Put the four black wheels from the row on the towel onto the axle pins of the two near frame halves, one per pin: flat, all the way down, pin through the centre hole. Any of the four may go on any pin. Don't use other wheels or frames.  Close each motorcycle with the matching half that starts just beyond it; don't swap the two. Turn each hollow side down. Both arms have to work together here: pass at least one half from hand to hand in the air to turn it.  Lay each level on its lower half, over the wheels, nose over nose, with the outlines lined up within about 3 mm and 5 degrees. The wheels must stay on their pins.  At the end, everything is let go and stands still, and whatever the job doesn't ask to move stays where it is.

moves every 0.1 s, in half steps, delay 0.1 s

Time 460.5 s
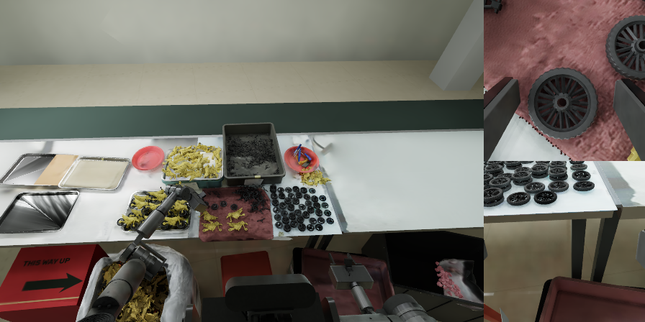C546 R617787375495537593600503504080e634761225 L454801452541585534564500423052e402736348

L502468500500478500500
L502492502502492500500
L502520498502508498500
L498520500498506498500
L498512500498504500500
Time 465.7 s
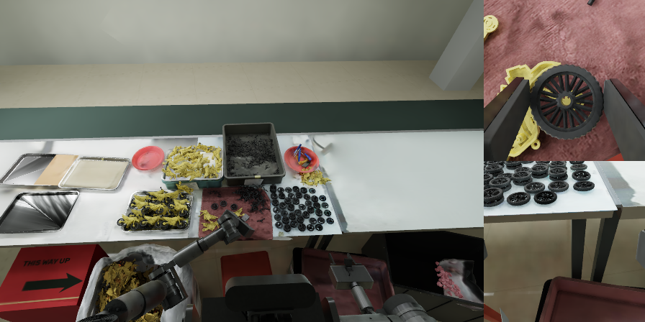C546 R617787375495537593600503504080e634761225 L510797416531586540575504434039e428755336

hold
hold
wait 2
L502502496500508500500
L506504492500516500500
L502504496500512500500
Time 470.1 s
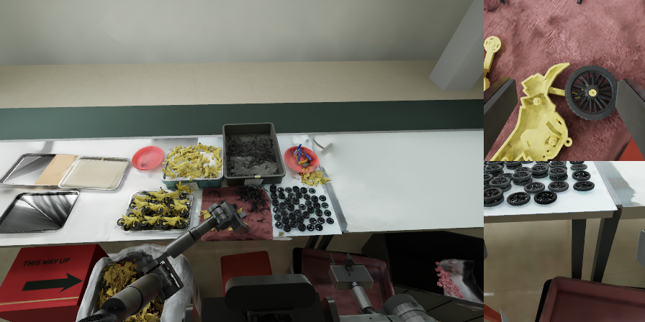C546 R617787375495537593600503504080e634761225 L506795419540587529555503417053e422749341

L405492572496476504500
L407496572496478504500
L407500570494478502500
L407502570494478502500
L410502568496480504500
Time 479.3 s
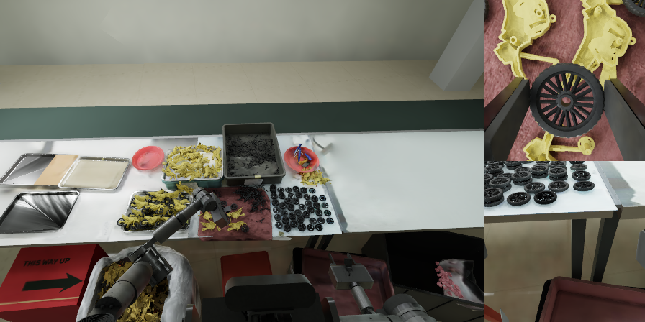C546 R617787375495537593600503504080e634761225 L487792419535593513530502405039e411739348

L511514483500478500500
L505520486500466500500
L503522488500460500500e520550465
L503520490500468500500e524544469
L511514489498478498500
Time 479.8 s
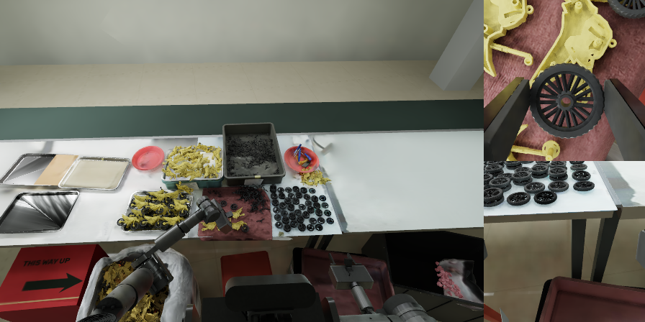C546 R617787375495537593600503504080e634761225 L489796416531593521548504412039e412745344

L504508494500486500500
L504504496500494500500
L502502498
hold
hold
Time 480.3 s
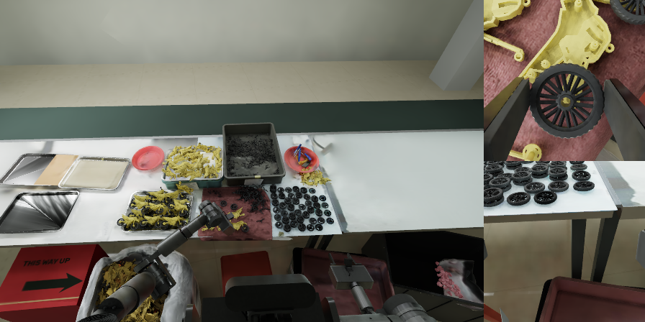C546 R617787375495537593600503504080e634761225 L490797415530593523556503417039e415749341

hold
L500510498500480500500
L498518496500460500500
L503516490500472500500
L504510492500488500500
L502508496500488500500
L502508498500486500500
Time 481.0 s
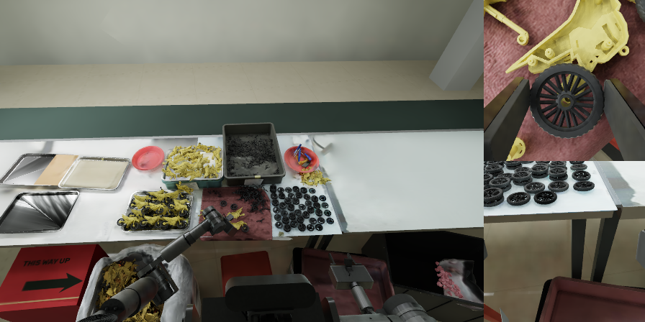C546 R617787375495537593600503504080e634761225 L489800414524593530573503432039e417753338

L502508498498486500500
L500510498498486500500
L502506498500492500500
L502502498
hold
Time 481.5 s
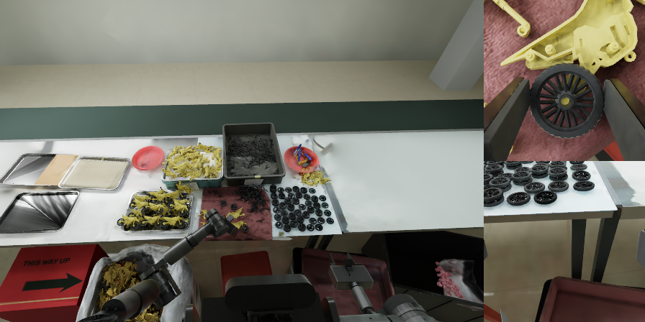C546 R617787375495537593600503504080e634761225 L489801414521593531579503439039e420754336

hold
L500500500500500500514
L500500500500500500507
hold
hold
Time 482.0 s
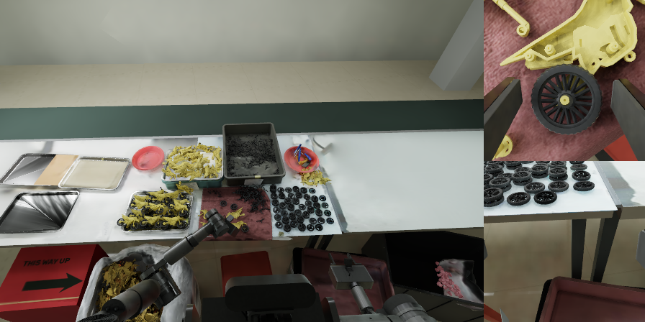C546 R617787375495537593600503504080e634761225 L489801414521593531579503439047e420754336

hold
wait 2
L500484504
L500468506
L492462538506496494507
L484462571511494491507
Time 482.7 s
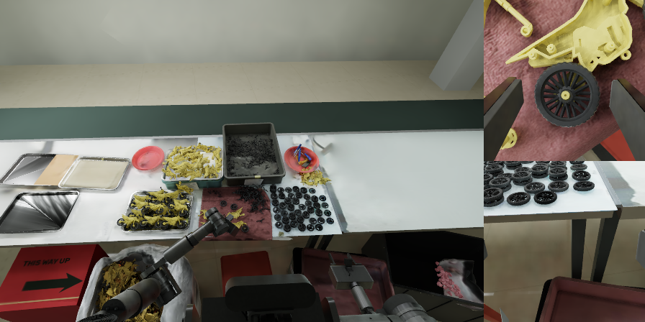C546 R617787375495537593600503504080e634761225 L489798415521593532580503440049e420753337

L474474599515484491500
L469486616517476489500
L471498618517474489500
L470504620517470489500
L478512593512482493500
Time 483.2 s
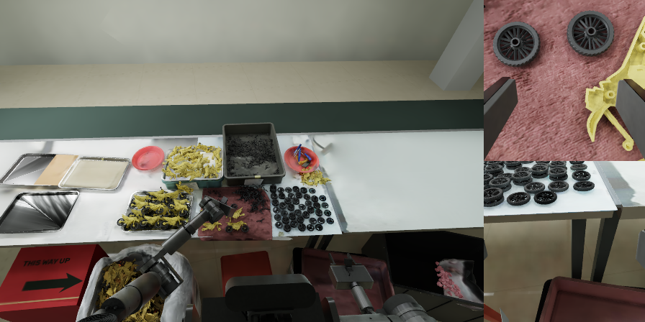C546 R617787375495537593600503504080e634761225 L483794442522585548590502455053e420748342

L484516565508498495500e491474519
L488522533504510496500e473480516
L483524513502518500500
L488518503500514500500
L490510503500508500500
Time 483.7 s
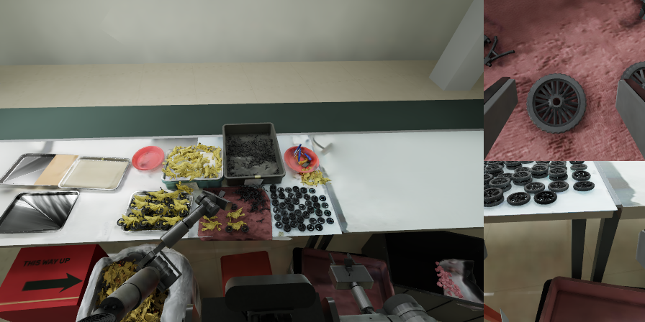C546 R617787375495537593600503504080e634761225 L480799454528581552588500452053e418744345

L496504502
L496502502
hold
hold
L498506502500506500500
L496512504500510500500
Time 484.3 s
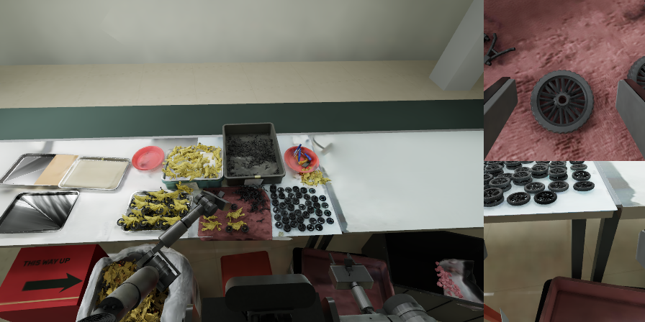C546 R617787375495537593600503504080e634761225 L480800454530581551586500449053e417743346

L494512504500510500500
L496512502500510500500
L496510502500508500500
L496506502500506500500
L498502502500502500495
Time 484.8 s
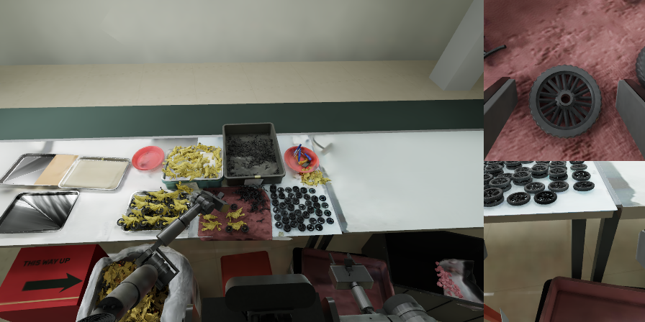C546 R617787375495537593600503504080e634761225 L479803454535581548581500441053e416742346

L498502500500500500495
L500502500500500500492
L500500500500500500492
L500500500500500500492
L500500500500500500492
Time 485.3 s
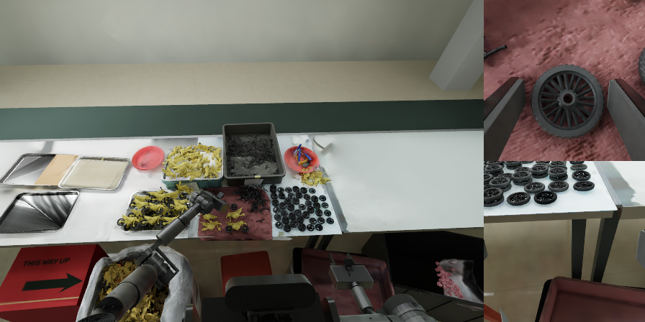C546 R617787375495537593600503504080e634761225 L479803455535581548581500441043e416742347

L500500500500500500492
L500500500500500500492
L500500500500500500495
L500500500500500500495
L500500500500500500506
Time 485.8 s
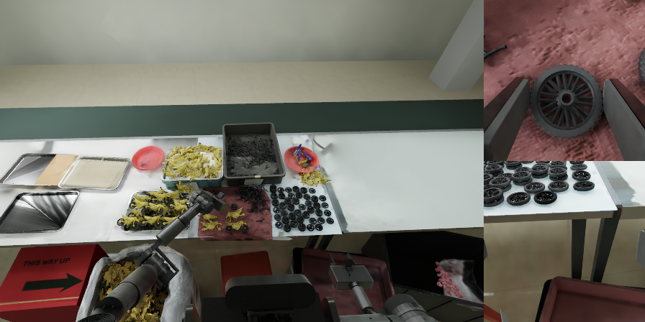C546 R617787375495537593600503504080e634761225 L479803455535581548581500441039e416742347

hold
hold
hold
L500486498
L500470496
L500458468500498500500
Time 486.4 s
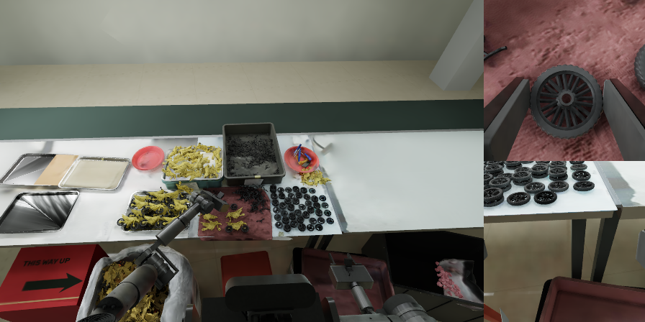C546 R617787375495537593600503504080e634761225 L479802454535581547581499441039e415743346

L498452440500494500500
L496468412500488500500
L496480398500482500500
L499500386500478500500
L501510382498474500500
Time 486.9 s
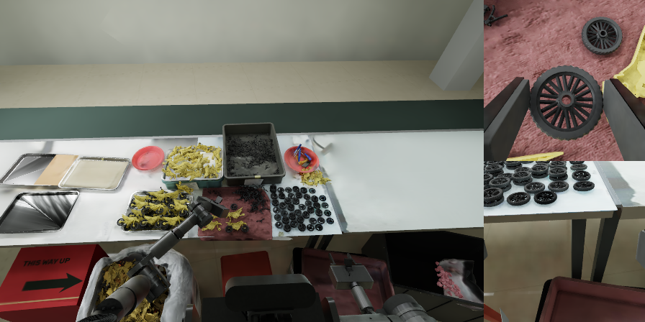C546 R617787375495537593600503504080e634761225 L478791436529580552587500452039e408752337

L503516386496474500500
L506514396498476498500e533564424
L506518434500498498500e511542445
L506524468500518498500
L494520496500522500500
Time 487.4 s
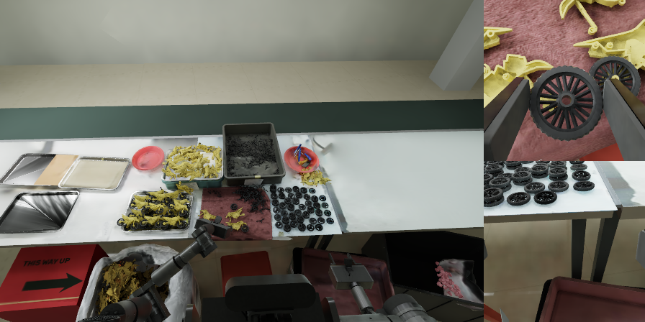C546 R617787375495537593600503504080e634761225 L479795413522581555593499464039e410766321

L492516503500520502500
L492508505502512502500
L494504506502508500500
L498502502
L496502502e506504496
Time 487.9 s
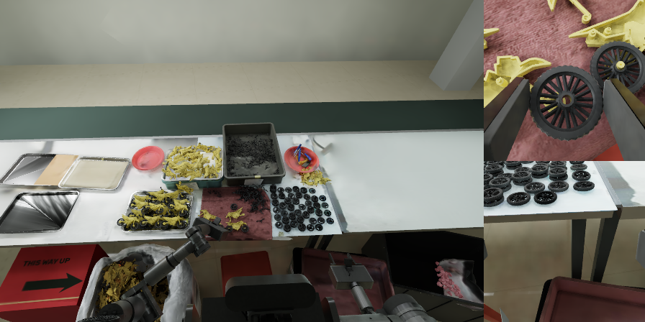C546 R617787375495537593600503504080e634761225 L478797413529580552587499451039e404766321

Le508504497
hold
hold
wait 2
L498506500500508500500
L494514500500518500500
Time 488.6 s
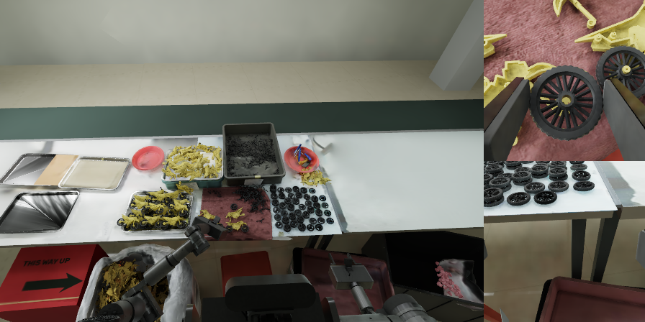C546 R617787375495537593600503504080e634761225 L478797414530580552587500450039e403766320

L490514501500514500500
L492510503500506502500
L498506502500506500500
L498506500500506500500
L496508500500506500500
